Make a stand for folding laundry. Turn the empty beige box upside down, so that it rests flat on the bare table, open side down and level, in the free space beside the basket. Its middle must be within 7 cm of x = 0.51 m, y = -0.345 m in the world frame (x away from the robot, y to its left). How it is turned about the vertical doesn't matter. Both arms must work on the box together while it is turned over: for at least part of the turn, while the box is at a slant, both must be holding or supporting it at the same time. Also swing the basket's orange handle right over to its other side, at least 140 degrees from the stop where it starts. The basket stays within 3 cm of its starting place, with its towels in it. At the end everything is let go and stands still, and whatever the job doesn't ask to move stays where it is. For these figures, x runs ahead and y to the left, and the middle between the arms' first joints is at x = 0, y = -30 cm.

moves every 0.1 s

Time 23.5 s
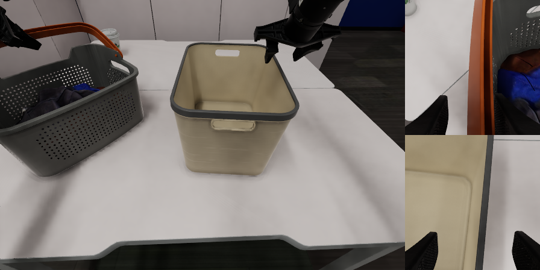C544 R547544364500584555600499501059 L387547392527571565575527440037

L490520509500500499500
L491516507
L493512505
L497507502501499500513
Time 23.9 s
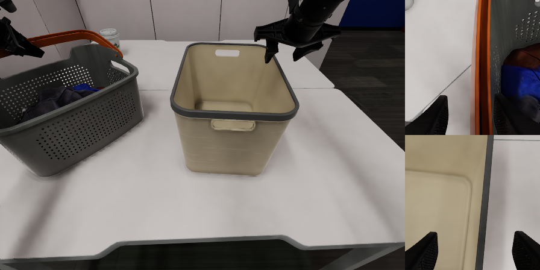C544 R547544364500584555600499501059 L385553393528571565575526440040

L500503501501499500513
L502496497501499500516
L503487492501499500511
L504474486501499500505
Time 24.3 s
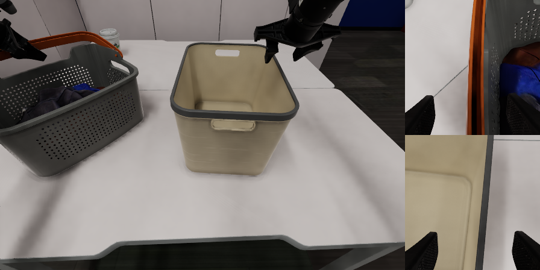C544 R547544364500584555600499501059 L386552392527571565576526440060

L505466482
L506467481
L505472481
L502485486
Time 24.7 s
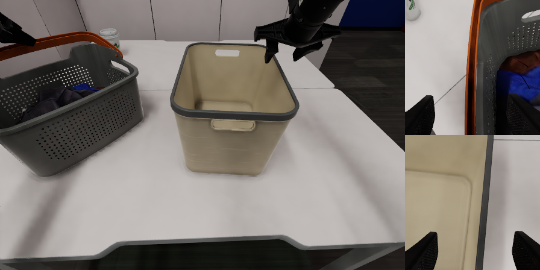C544 R547544364500584555600499501059 L387541388527569567575528441060

L501495491
L500501495
L500503496
L500502496
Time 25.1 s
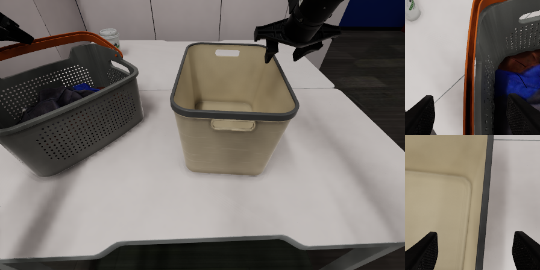C544 R547544364500584555600499501059 L387540387527569567576527440060

L500502496
L500500497
hold
hold
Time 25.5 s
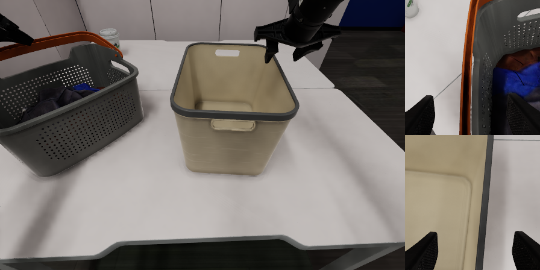C544 R547544364500584555600499501059 L387540386527570566576527441060

hold
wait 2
R503500500498502503500 L508500501499498496500
R506500500497505506500 L516500502497495492500
R514500499494511513500 L535500503494488482500
